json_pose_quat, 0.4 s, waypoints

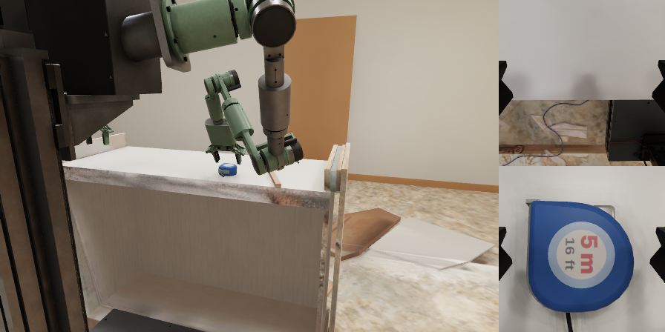R 446 -143 48, 51 2 -86, 3 -100 0, 75. L 406 446 89, 0 -3 -100, 2 -100 3, 75. Camera -641 -582 335, 92 30 -25, 31 -95 0
{"right": {"position": [0.446, -0.143, 0.048], "rotation": [0.005, -0.965, -0.014, -0.262], "gripper": 0.075}, "left": {"position": [0.406, 0.446, 0.089], "rotation": [0.014, 1.000, 0.008, 0.000], "gripper": 0.075}}

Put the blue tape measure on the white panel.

{"right": {"position": [0.444, -0.143, 0.015], "rotation": [0.002, -0.965, -0.012, -0.263]}, "left": {"position": [0.408, 0.444, 0.089]}}
